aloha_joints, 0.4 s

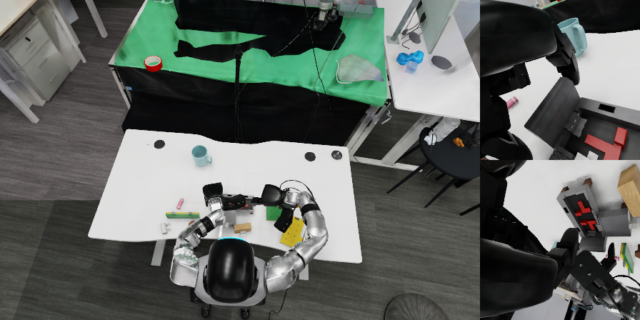R joints -65 -58 76 33 -39 -55 -25, 301 -122 147, 3 7 -100, 1 100 7, 90, tips -15 31 131, -16 135 130, -48 45 63. L joints -40 13 -53 23 37 62 -6, 356 86 65, -1 4 -100, -100 0 1, 89, tips 0 -33 132, -3 -138 131, -40 -46 63. Camera -133 -16 1255, 51 1 -86, 5 -100 2
[-0.700, 0.226, -0.923, 0.406, 0.654, 1.089, -0.106, 0.89, 0.000, -0.033, 0.132, -0.003, -0.138, 0.131, -0.040, -0.046, 0.063, -1.133, -1.011, 1.321, 0.572, -0.681, -0.959, -0.435, 0.88, -0.015, 0.031, 0.131, -0.016, 0.135, 0.130, -0.048, 0.045, 0.063]

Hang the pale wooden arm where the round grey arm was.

[-0.716, 0.246, -0.933, 0.364, 0.666, 1.099, -0.128, 0.95, 0.000, -0.033, 0.132, -0.003, -0.138, 0.131, -0.040, -0.046, 0.063, -1.133, -1.011, 1.321, 0.572, -0.681, -0.959, -0.435, 0.93, -0.015, 0.031, 0.131, -0.016, 0.135, 0.129, -0.048, 0.045, 0.063]
